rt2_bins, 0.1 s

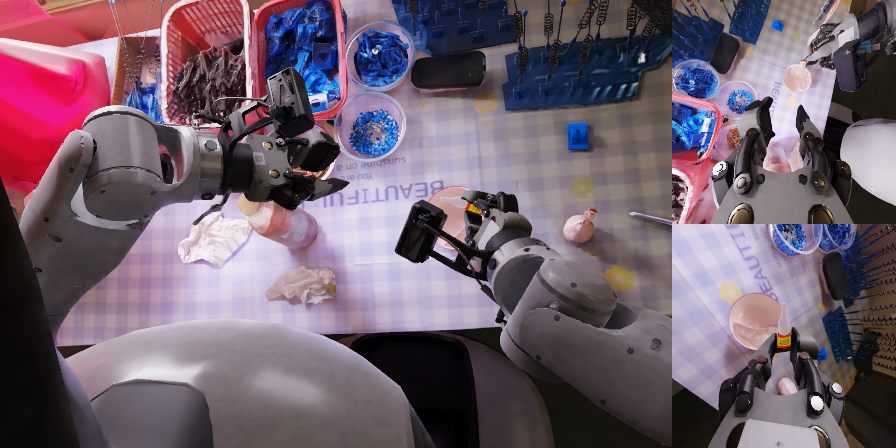R 302 -154 89, 61 35 -71, 79 -40 47, 18. L 322 10 204, 14 -73 -68, -92 -35 19, 28. Camera 136 -181 861, 18 27 -95, 4 -96 -26

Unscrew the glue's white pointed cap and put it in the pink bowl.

0 128 126 130 130 123 123 255 126 116 124 128 129 122 196
